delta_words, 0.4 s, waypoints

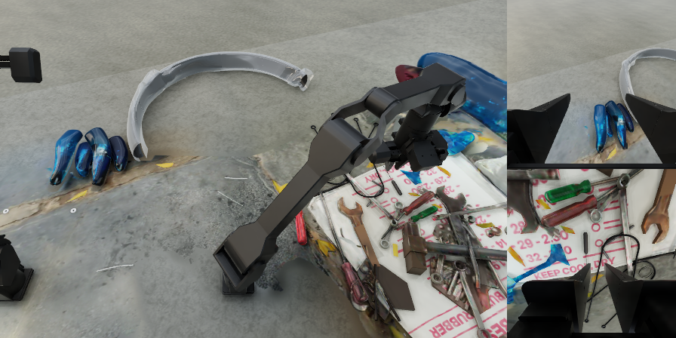R 348 616 505, -3 100 -2, -98 -4 -21, 21. L -496 406 581, -2 67 74, 100 1 2, 86. Camera 674, 1 78 62, 100 -1 0

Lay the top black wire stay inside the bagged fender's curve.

R left 116 down 29 away 73 ccw 7 tipright 1 L right 0 open 1
